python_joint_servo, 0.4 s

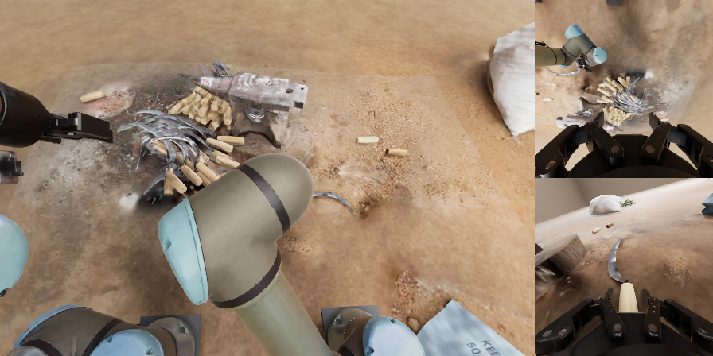R joints 127 -41 119 -156 -139 -56, 408 -28 76, 33 -69 -65, -94 -24 -22, 60. L joints 73 -127 113 -104 -83 -15, 370 312 619, 48 0 -88, 0 100 0, 88. Camera 77 -4 957, 50 -4 -87, -4 -100 2
right.servo_j([2.215, -0.724, 2.077, -2.722, -2.419, -0.979])
right.gripper.move(0.060)
left.servo_j([1.268, -2.219, 1.969, -1.808, -1.440, -0.256])
left.gripper.move(0.088)

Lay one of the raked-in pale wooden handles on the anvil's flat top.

right.servo_j([2.148, -0.930, 2.154, -2.676, -2.403, -1.083])
left.servo_j([1.266, -2.218, 1.977, -1.812, -1.446, -0.279])
